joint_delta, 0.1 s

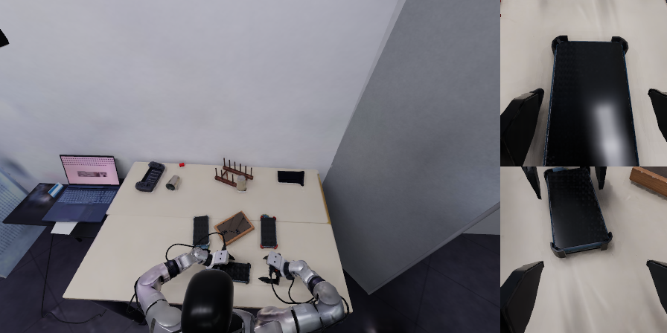R joints -51 -90 79 -8 61 -18 41, 236 -150 86, 23 79 -58, 96 -29 -2, 82. L joints -62 51 -71 1 -43 12 -43, 248 -12 49, -10 -80 -60, -99 11 2, 82. Camera -101 -68 1036, 70 -3 -71, -2 -100 2

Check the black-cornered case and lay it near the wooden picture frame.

R525491509514502467494501 L495489498502506502505501
